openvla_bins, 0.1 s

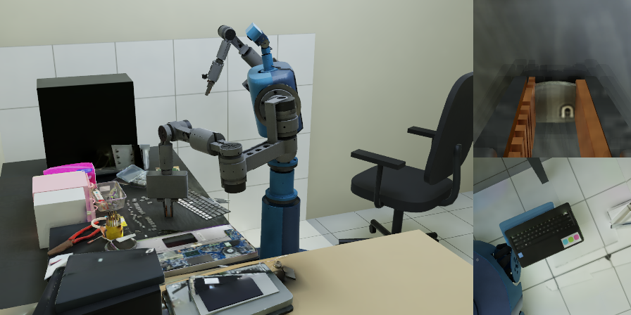R -138 -319 2507, -36 90 25, 5 -25 97, 68. L -236 193 1802, 0 94 34, 100 0 -1, 13. Base. Camera 819, 0 -94 -34

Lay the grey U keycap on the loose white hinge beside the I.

128 128 128 128 128 128 255 131 126 132 128 138 132 33 128 128 128
